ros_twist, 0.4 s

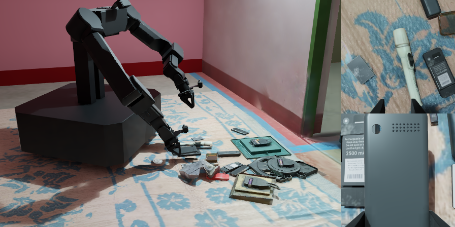R 390 -33 56, 38 36 -85, 49 -86 -14, 51. L 398 169 230, 45 1 -89, 11 -99 5, 22. Camera 952 -1662 883, -33 88 -34, 94 35 0

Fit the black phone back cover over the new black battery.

right_twist: {linear: {x: 0.001, y: 0.000, z: 0.001}, angular: {x: 0.00, y: 0.00, z: 0.00}}
right_gripper: {position: 0.041}
left_twist: {linear: {x: -0.002, y: 0.008, z: -0.006}, angular: {x: 0.10, y: 0.02, z: 0.04}}
left_gripper: {position: 0.022}
